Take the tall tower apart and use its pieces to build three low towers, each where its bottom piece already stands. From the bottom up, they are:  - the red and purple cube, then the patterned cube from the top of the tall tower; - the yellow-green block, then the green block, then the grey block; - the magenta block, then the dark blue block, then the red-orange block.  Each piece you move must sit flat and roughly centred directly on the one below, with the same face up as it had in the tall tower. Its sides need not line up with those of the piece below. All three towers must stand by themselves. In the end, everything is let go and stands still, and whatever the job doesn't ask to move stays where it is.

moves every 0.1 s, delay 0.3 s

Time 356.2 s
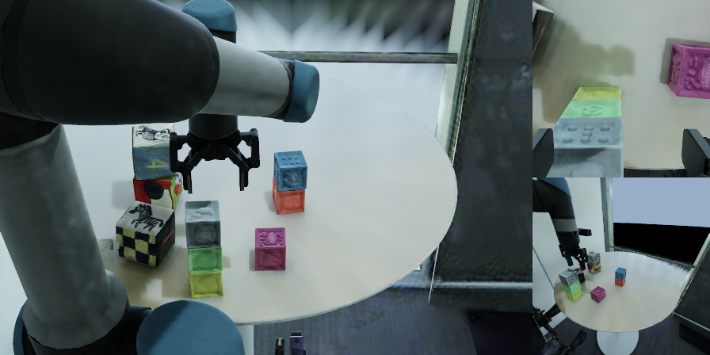C535 R478673493500600500599500511075

R553531574
R543531558500497500500
R529523537
R513512517
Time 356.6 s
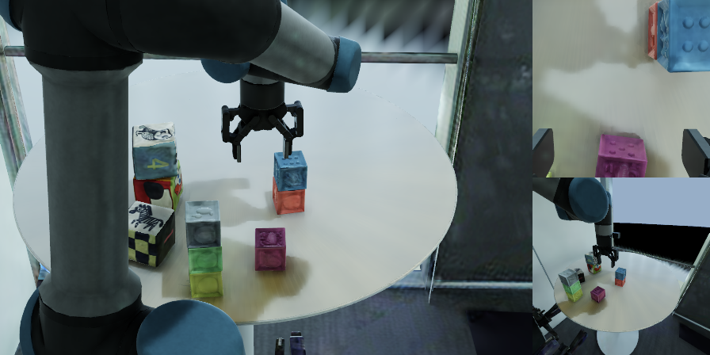C535 R495678520500600500599500514075

R503504504
hold
hold
hold
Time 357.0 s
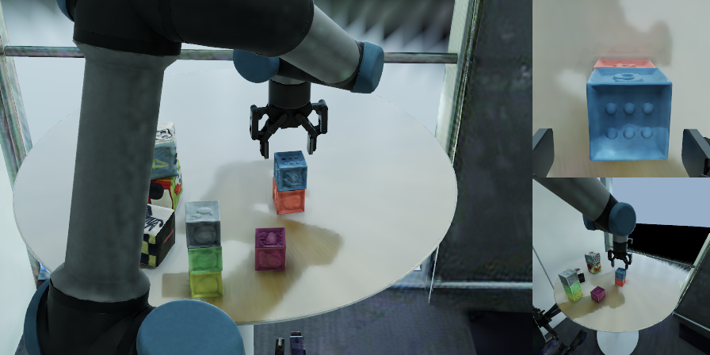C535 R507686536500600500599500517075

R502505503
R504508506
R504512507500499500500
R503513505
R502515502
R501515500
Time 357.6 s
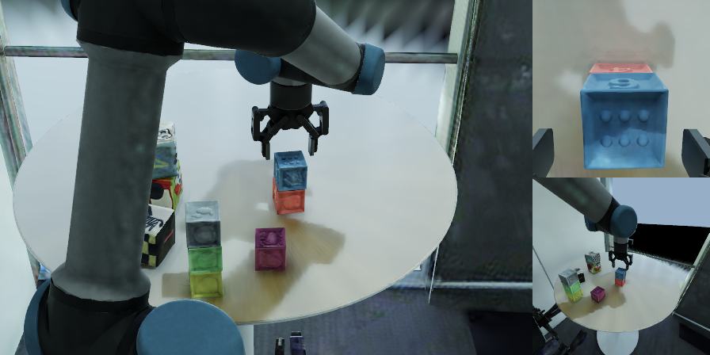C535 R507687537500600500599500517075

R500515499
R499514499
R499514499
R499513499
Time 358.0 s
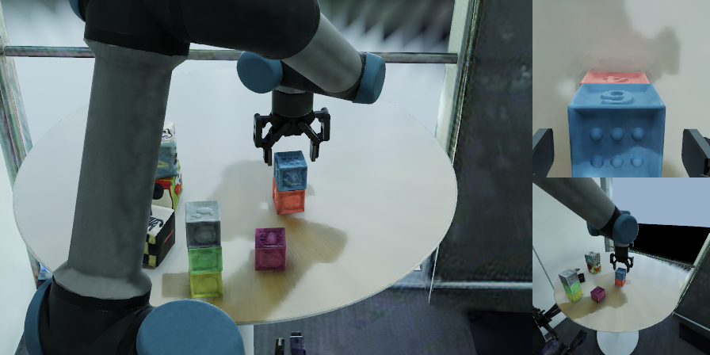C535 R508692538500600501598500518075

R499512498
R499508498499500500460
R499504498499500500460
R499502499499500500460
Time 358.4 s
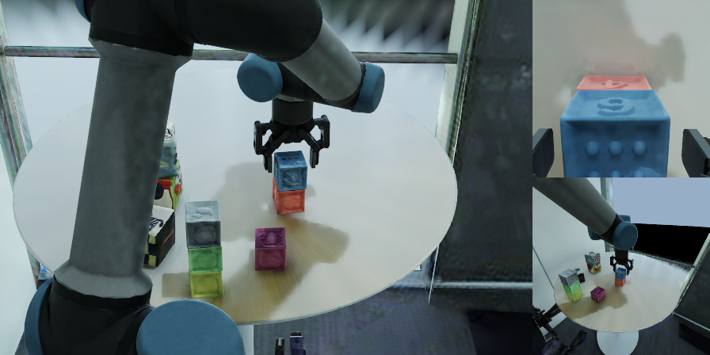C535 R508695538500600501598500518075

R499502499500500500460
R499501499500500500460
R499501499500500500460
R499495499499500500460
